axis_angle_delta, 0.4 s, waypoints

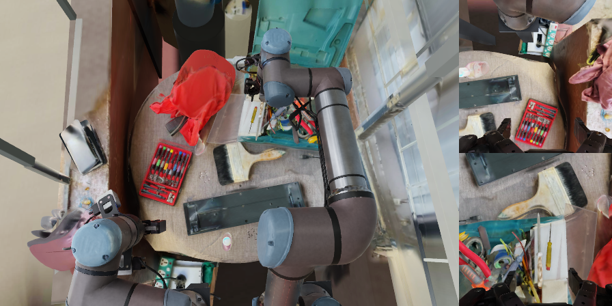R 692 -88 190, -6 1 -100, 23 97 0, 74. L 278 288 335, 18 0 -98, 0 100 0, 87. Camera 206 60 1223, 28 -2 -96, -5 -100 1

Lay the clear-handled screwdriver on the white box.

right position: 0.0 0.0 0.4; gripper: 8.7
left position: 0.0 0.0 0.0; gripper: 8.7
